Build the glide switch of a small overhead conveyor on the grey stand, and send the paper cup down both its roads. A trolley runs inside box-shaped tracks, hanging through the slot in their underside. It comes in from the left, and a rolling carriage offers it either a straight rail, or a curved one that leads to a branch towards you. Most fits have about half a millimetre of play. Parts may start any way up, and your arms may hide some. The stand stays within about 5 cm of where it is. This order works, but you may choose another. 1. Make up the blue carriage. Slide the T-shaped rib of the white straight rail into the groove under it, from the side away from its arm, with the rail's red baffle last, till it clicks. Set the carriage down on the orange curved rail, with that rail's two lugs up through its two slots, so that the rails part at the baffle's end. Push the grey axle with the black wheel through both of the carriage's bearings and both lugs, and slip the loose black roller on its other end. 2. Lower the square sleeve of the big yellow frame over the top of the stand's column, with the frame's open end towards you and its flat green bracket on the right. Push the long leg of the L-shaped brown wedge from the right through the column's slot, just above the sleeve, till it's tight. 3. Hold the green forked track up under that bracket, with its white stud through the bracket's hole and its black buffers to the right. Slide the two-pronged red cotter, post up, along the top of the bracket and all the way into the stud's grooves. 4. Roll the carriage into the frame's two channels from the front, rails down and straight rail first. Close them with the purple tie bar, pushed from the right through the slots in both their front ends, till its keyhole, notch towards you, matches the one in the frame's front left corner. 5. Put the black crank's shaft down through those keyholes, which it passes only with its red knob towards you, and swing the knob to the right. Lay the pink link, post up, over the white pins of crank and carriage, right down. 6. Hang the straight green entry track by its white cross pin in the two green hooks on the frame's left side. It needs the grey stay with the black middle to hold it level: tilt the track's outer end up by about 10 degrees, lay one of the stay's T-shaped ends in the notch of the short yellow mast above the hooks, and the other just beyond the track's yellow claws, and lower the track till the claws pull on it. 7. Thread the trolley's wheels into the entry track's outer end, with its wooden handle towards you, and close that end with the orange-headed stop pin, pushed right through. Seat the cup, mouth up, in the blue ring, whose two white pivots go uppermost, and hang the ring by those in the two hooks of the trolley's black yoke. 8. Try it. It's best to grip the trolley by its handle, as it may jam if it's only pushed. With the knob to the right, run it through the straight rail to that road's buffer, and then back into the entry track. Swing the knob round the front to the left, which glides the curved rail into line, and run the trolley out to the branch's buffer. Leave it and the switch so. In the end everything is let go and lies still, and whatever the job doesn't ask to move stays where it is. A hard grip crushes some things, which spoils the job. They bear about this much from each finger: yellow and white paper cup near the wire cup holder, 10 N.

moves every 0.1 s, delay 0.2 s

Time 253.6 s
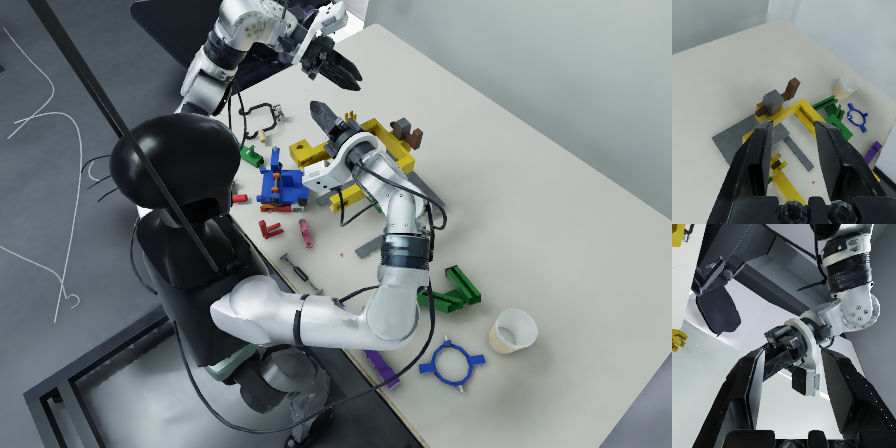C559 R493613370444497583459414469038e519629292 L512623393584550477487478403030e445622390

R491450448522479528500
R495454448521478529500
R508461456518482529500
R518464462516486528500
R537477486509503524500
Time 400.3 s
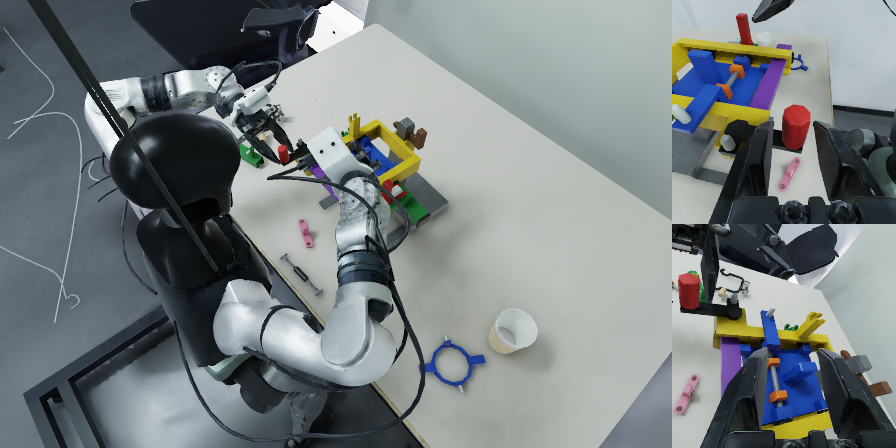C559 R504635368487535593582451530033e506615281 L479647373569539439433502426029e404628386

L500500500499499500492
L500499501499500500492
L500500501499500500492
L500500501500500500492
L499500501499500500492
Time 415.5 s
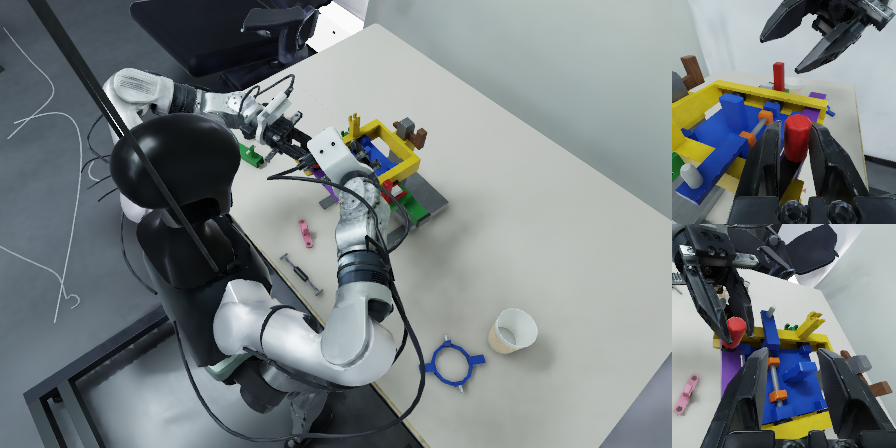C559 R504635368487535593582451530033e506615281 L494644370584514448447503415018e415621387

hold
hold
L500500499499500500514
L500500500499499500512
L500499499500500499507
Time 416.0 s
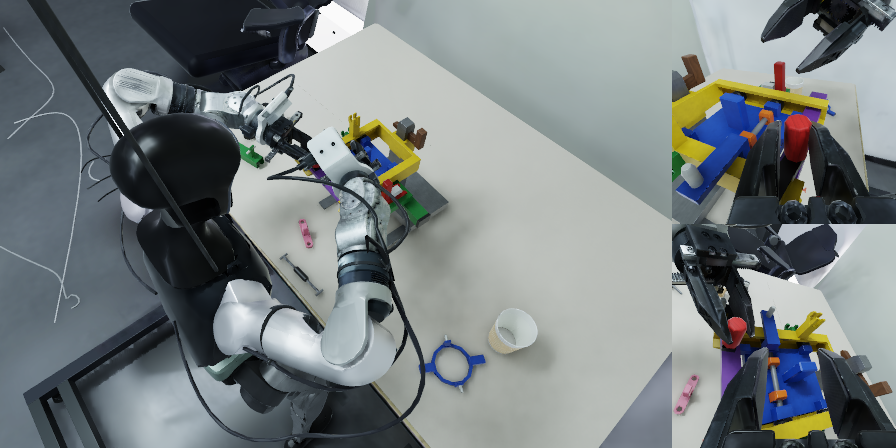C559 R504635368487535593582451530033e506615281 L495645370585515449448502415021e415621387

L500499498
L500499498
hold
hold
hold
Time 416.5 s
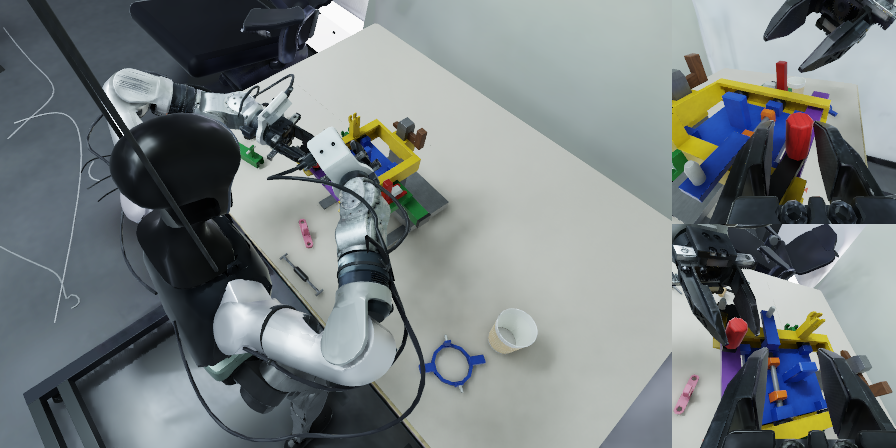C559 R504635368487535593582451530033e506615280 L495645370585514449448503414028e415621387

R510502492498504500500 L499500500
R521503484496508501500 L498500500
R534509472493512503500 L494498503
R541514464491515506500 L490496507500500501500
R544518459490517508500 L486494512500499501500
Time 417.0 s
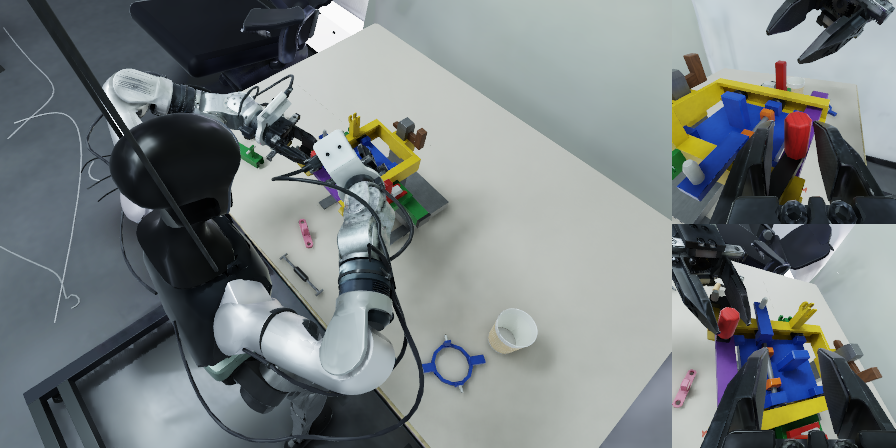C559 R510635363493537593584453525033e505617276 L494644371585514449449503414028e413623387

R543520457490519510500 L483492516500497502500e474520499
R541522457490519510500 L482492520501494502500e472526498
R542524457490519511500 L483491523501491502500
R541525457490519510500 L486495518502493502500
R542525457490520510500 L489499511502497501500
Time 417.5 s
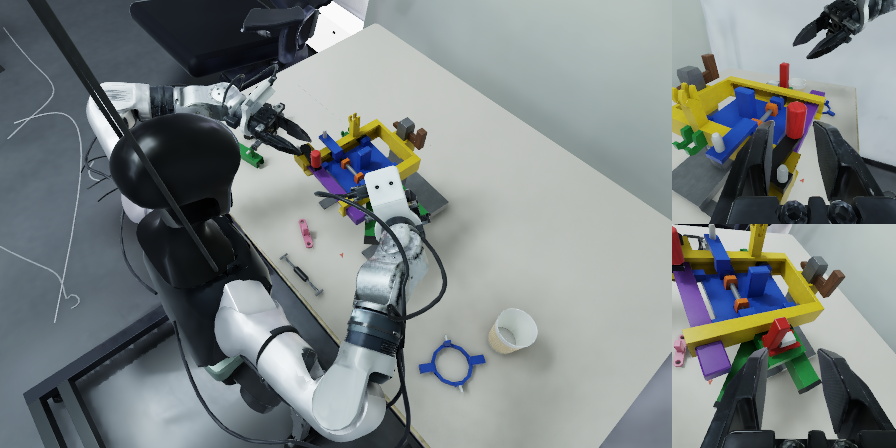C559 R529642345512548587595468504033e504625266 L486641376587514453453500412028e404629386

R540525456490521510500 L497505502501502501500
R539525456491521510500 L503506495501505500500
R535527453491521511500 L507505494500505500500
R532528452491521512500 L508501495499503500500
R527530450491522513500 L506498500
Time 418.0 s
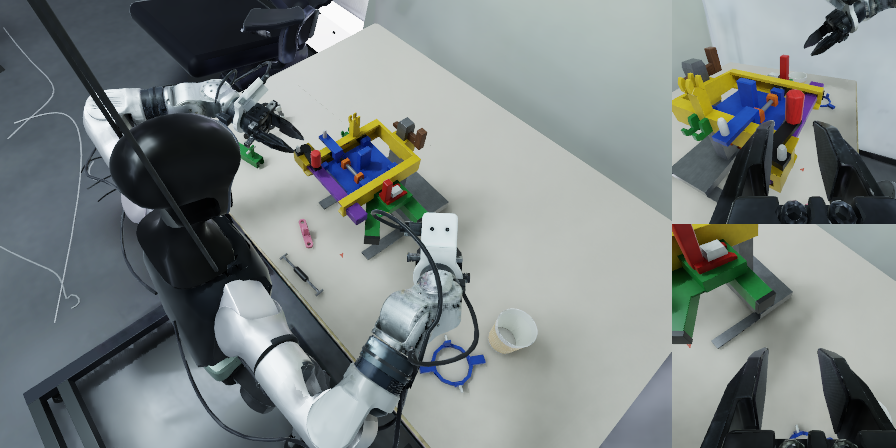C559 R547652325530561573595482476033e502629263 L485643375585517450449501414028e402632386

R523531449492522514500 L503498504
R516527457493519513500 L501498506
R510522466494514511500 L502498506
R504512482496507506500 L502498506
R501506493498503502500 L501498506
